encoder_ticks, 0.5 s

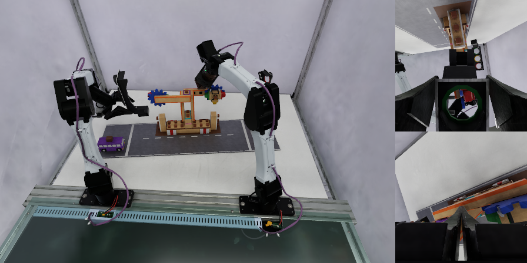R joints 32 112 115 -48 12 56, 446 -35 243, 70 19 -69, -28 -82 -50, 0. L joints 19 112 93 -72 43 -74, 382 288 160, 20 -65 -73, 98 12 16, 72. Camera -459 -83 819, 72 5 -69, 6 -100 -1
2412,3324,3362,1501,2189,2688,0,2261,3321,3102,1225,2536,1208,72

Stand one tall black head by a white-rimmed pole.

2402,3271,3250,1598,2183,2680,0,2262,3321,3102,1225,2536,1208,30
